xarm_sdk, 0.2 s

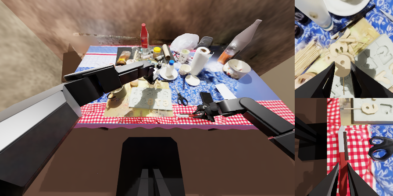R 383 -275 29, 3 55 -84, 100 -6 -1, 21. L 644 -6 58, 19 -21 -96, -75 -66 0, 37. Base. Camera 217 28 546, 50 0 -87, 0 -100 0
right.set_servo_cartesian([383.5, -275.4, 28.6, -179.5, -33.4, 86.1])
right.set_gripper_position(177)
left.set_servo_cartesian([643.8, -6.1, 58.3, -179.9, -16.6, -48.9])
left.set_gripper_position(317)
base.move(0.0, 0.0, 0.0)

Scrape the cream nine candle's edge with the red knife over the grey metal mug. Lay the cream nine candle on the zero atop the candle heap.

right.set_servo_cartesian([384.2, -275.3, 23.4, -179.4, -33.4, 85.9])
right.set_gripper_position(0)
left.set_servo_cartesian([643.5, -7.2, 53.3, -179.9, -16.6, -48.9])
left.set_gripper_position(0)
